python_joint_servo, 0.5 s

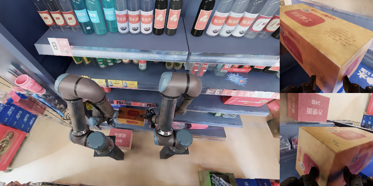R joints 83 -60 146 -23 50 -168, 284 -29 -435, 44 59 -68, -2 76 65, 55. L joints 73 -63 148 -44 115 140, 339 217 -431, 53 -60 -59, 3 71 -70, 54. Camera -196 -11 729, 55 1 -83, -2 -100 -2
right.servo_j([1.447, -1.040, 2.546, -0.410, 0.868, -2.936])
right.gripper.move(0.055)
left.servo_j([1.267, -1.093, 2.574, -0.762, 2.002, 2.449])
left.gripper.move(0.054)

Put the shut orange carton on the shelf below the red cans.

right.servo_j([1.281, -1.050, 2.543, -0.238, 0.802, -3.162])
right.gripper.move(0.054)
left.servo_j([1.114, -1.173, 2.584, -0.720, 1.900, 2.358])
